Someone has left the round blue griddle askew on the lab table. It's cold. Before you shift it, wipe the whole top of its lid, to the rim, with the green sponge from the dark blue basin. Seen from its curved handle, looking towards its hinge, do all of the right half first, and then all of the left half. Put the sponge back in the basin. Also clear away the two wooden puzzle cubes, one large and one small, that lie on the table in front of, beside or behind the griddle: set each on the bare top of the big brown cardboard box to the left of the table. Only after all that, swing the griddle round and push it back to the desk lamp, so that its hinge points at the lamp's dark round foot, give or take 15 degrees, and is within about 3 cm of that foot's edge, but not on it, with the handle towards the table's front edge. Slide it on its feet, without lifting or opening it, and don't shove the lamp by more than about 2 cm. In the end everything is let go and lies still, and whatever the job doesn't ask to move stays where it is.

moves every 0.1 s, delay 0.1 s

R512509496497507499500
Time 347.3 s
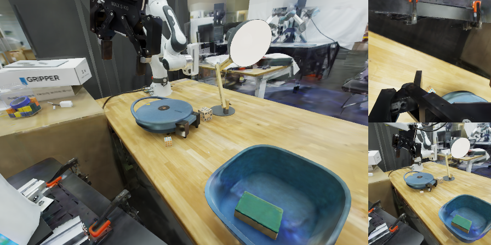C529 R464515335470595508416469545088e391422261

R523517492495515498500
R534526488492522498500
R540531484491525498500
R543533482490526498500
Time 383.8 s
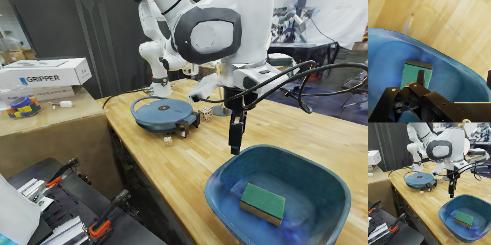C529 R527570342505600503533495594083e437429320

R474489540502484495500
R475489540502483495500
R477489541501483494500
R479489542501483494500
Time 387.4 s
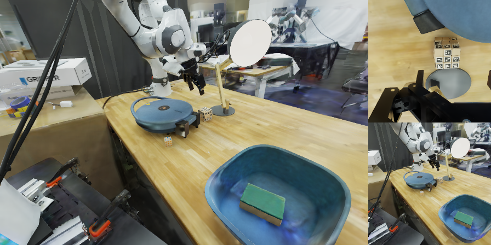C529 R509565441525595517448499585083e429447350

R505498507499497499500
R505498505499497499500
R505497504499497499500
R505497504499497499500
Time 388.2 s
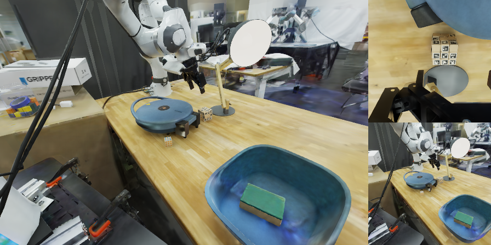C529 R510564442526595517445500584083e430448350

hold
hold
hold
hold
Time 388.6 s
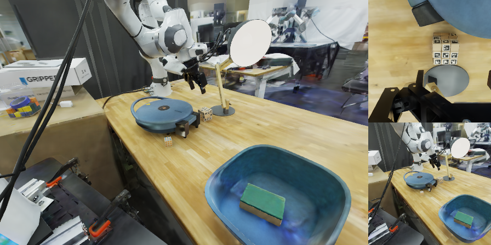C529 R511565442525595517445500583083e430449350

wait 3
R503511501
R507523503
R510535505
R514543507
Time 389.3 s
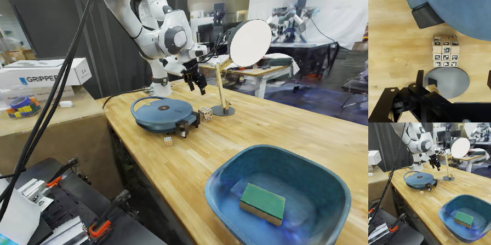C529 R511567442525595516445501583083e431450351

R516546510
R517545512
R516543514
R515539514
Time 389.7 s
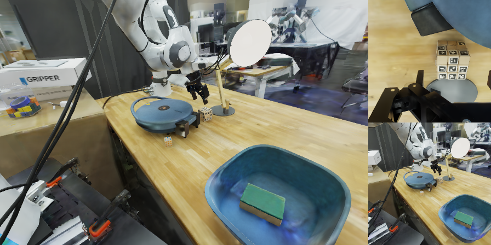C529 R514582443526596514445502583083e435460355

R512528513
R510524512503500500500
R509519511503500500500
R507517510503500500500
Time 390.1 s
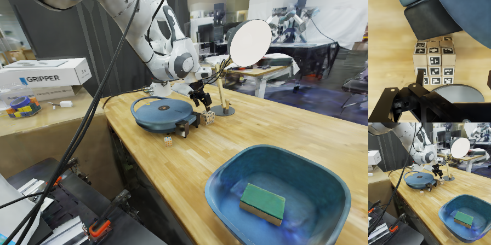C529 R517590445526596514445503583083e438467358

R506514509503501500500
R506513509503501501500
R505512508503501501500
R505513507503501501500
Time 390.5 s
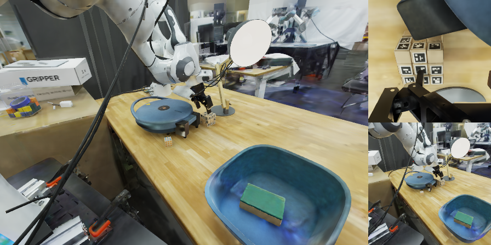C529 R518593446527595515444503583084e438471359

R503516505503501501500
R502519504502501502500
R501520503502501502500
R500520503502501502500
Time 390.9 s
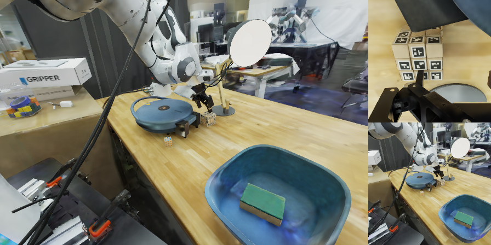C529 R520593447527595515444503583084e439472359

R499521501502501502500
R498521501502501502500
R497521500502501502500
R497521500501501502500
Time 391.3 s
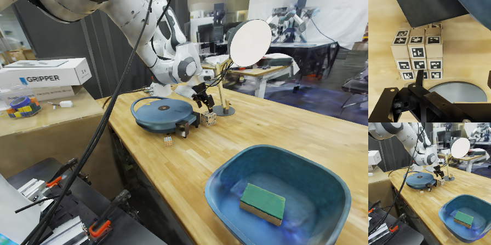C529 R521593448528595516444502583084e439473359

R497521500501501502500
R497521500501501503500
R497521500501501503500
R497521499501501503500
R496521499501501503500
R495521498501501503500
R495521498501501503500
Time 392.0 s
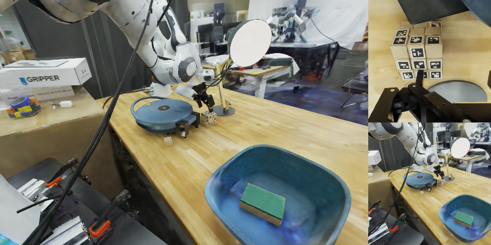C529 R521593448528595516444502583084e439473359

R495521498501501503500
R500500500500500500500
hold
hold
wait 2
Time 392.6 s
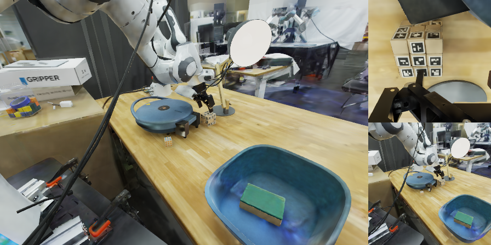C529 R521593448528595516444502583084e439473359

R500490497
R500480493
R501478481501499501500
R500477468501498503500
R498487458501498504500
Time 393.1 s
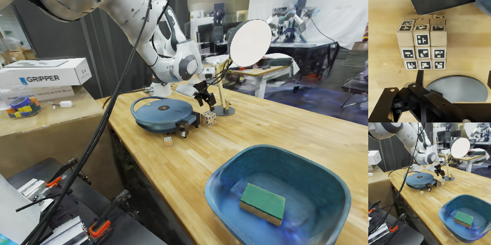C529 R523590447529594516443503582084e440471358

R497496455502498504500
R493499467502498504500
R489508479503499503500
R488511491503500503500
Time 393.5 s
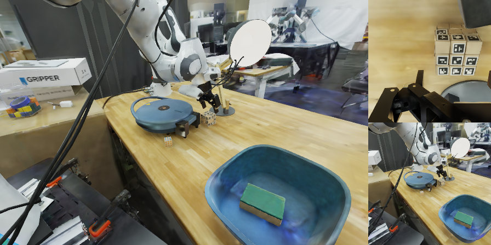C529 R525589436527595516441503581084e441466355

R488514497503500502500
R490514499503500502500
R494511500503500501500
R496510500503500501500
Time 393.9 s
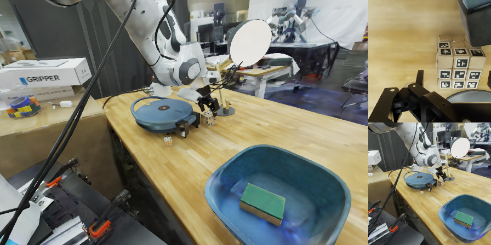C529 R523593434526595516441503580084e442466355

R497509500503500501500
R497509501503500501500
R497510502503501501500
R498510502503501501500
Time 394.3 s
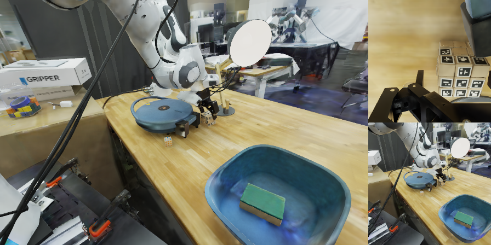C529 R523596434526595515440503580084e442467355

R498508503504501501500
R499505504504501501500
R499503504504501501500
R499501504503501501500
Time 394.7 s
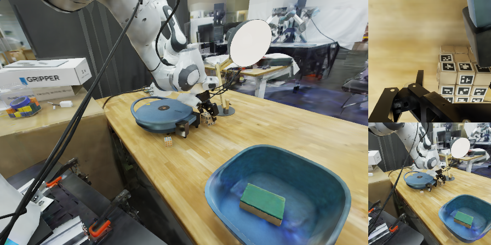C529 R523598433526595515441503580084e443468355

R499500504503501501500
R499500505503501501500
R499500504
R500500502
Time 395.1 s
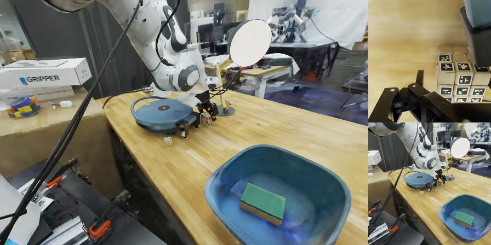C529 R522598434525595517441501581084e443468355

hold
hold
hold
hold
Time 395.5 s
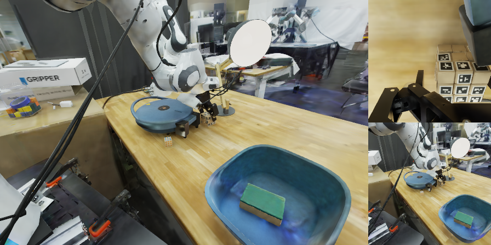C529 R522598434525595518441500581084e443469355

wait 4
R500500500500499500463
R500500500500500500463
R500500500500500500464
R500500500500500500479
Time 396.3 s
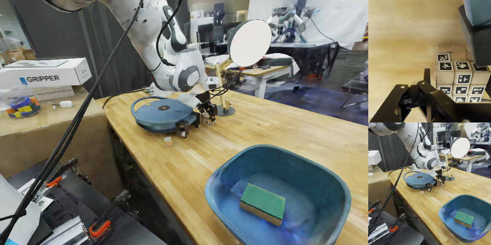C529 R522598435525595518441500581056e443469355

R500501500500500500490
R500501500500500500490
R500500500500500500490
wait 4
R496486498
R493472496
R490459495
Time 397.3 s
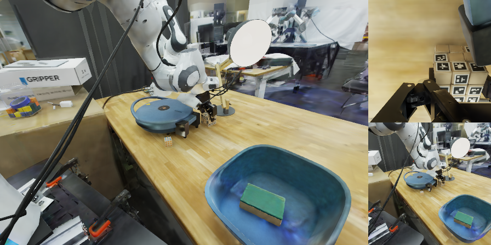C529 R523598435525595518441500581057e443468355

R486447492
R482442487
R479441483
R477442480497500501490
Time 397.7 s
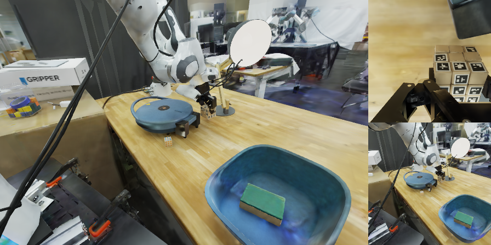C529 R522586437526594521441498581057e441461353

R477444479496500501490
R470450482496497501490
R464456485495495501490
R456468490495492501490
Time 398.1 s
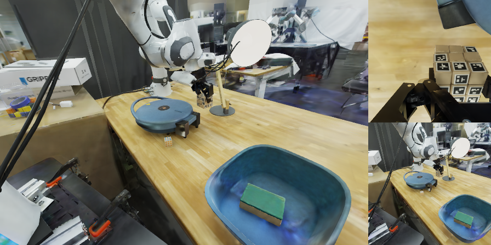C529 R517572436524595521440498580057e436450348

R451479493494489501490
R449489495494487501490
R449494497494486500490
R450496498494486500490
